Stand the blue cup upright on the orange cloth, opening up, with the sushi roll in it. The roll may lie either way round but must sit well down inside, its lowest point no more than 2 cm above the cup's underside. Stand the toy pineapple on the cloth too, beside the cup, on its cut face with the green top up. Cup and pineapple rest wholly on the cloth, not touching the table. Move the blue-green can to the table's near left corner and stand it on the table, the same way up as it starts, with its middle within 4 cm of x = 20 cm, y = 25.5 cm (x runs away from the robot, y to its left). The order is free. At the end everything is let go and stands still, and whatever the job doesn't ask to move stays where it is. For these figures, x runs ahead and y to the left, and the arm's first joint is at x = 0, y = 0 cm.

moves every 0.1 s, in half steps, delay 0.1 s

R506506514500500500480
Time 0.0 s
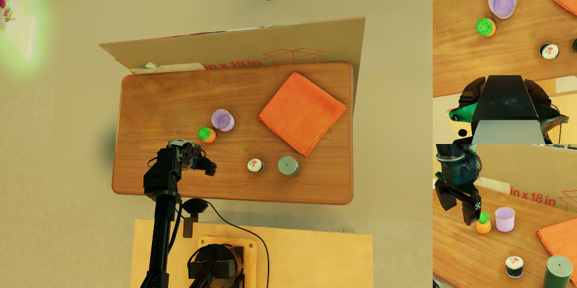C570 R427690270495600497403495526047

R513518527499498497480
R524530555499490497490
R535544576499480497500
R544554585497476496500
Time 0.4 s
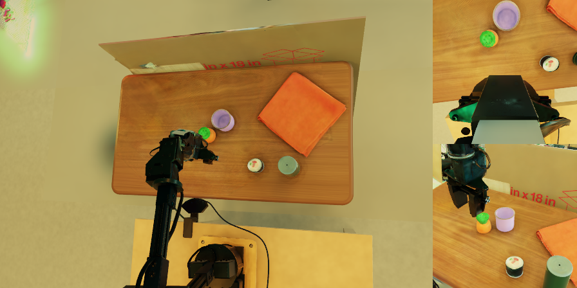C570 R429693280495600500402495518033

R545558588497474496500
R540556576497482496500
R535554563496488496500
R527546540495492497500
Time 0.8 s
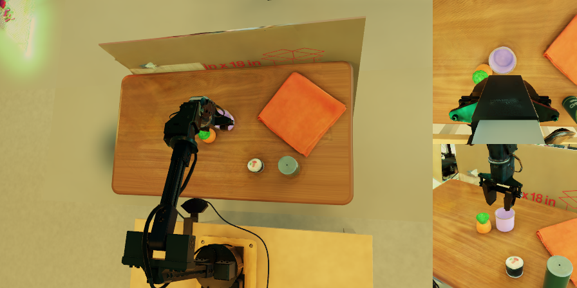C570 R435701297496600501400496504033

R521542529
R514528512
R509518500
R508510497
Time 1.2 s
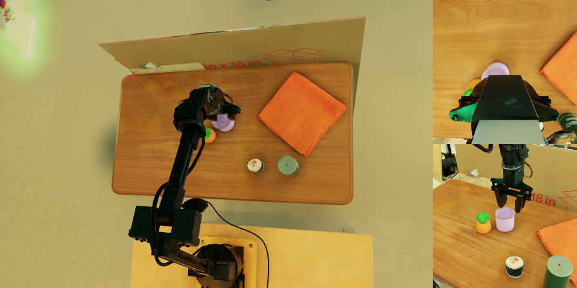C570 R437704301497600500400497504033

R509510496
R509510496
R505508498
R504506497
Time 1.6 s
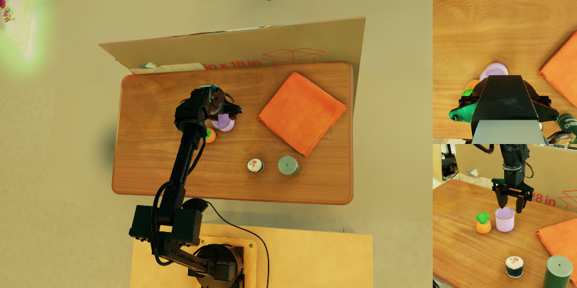C570 R438705301497600499400497503033

R501504498
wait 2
R503520495
R504540488
R502542487
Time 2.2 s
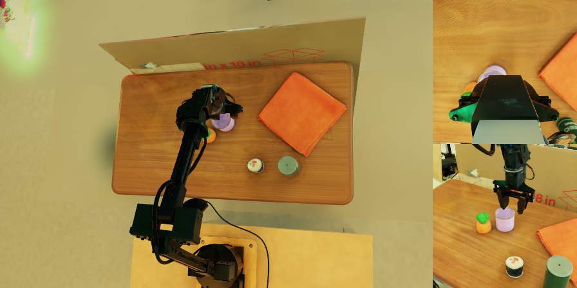C570 R438708301497600501400497503033

R500538491
R499524497
R499516497
R499508497500500500491
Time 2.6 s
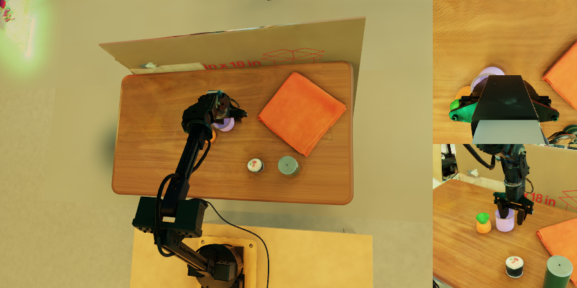C570 R439714301497600501400497503033

R499502497500500500491
R499500497498500499487
R501500498500500500491
R499502497500500500480
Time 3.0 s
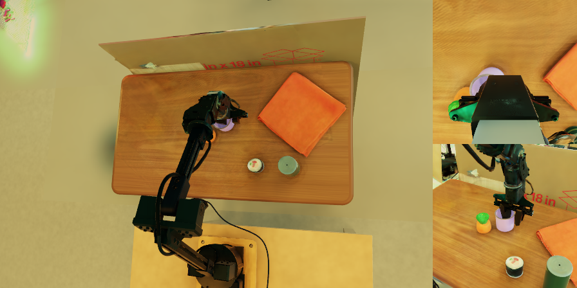C570 R439714301498600501400498502012

R498502499500500500484
R499502497497500501494
R501500498497500501494
R500500500500500500494
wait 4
R500480500
R503460499
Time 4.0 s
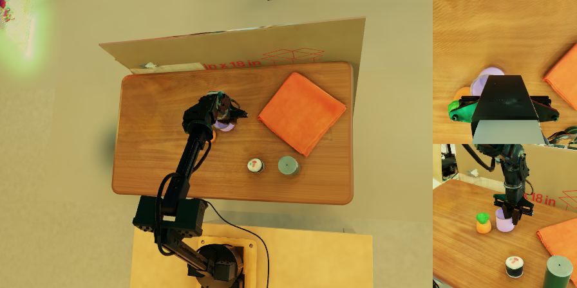C570 R439714300498600498400498502007

R535446497
R563444496
R599446499507508499494
R622458494504512500494
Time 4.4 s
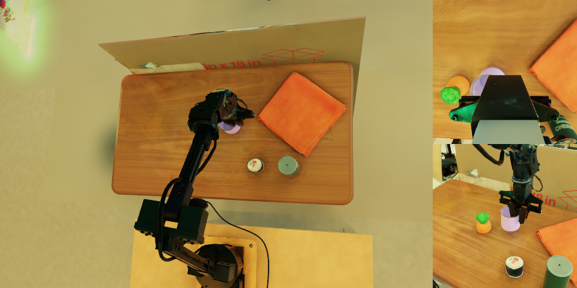C570 R448707298497600497400498500007

R631476490503516499494
R632488488503516499494
R613504485500512500494
R598518487500510500494
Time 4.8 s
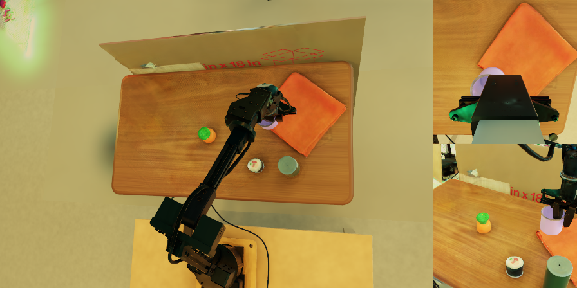C570 R475703297499600500400499507007

R570534491499506502494
R550542494
R526538497
R511528501
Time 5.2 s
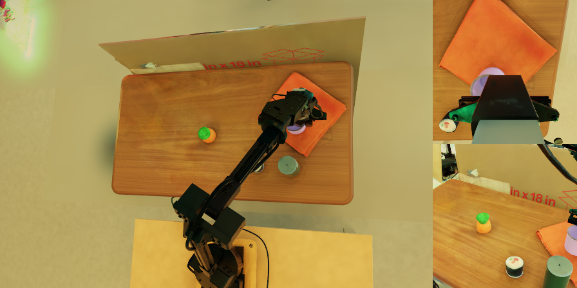C570 R483710295498600497400498509007

R503516504
R501508503
R498504504
hold
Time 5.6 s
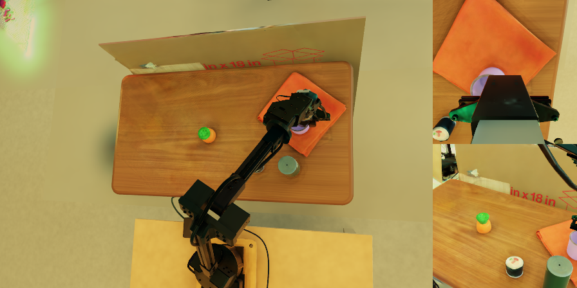C570 R484712296499600499400499509007

hold
hold
R501498503503502499526
R499498502503500499526
R498480499500500500518
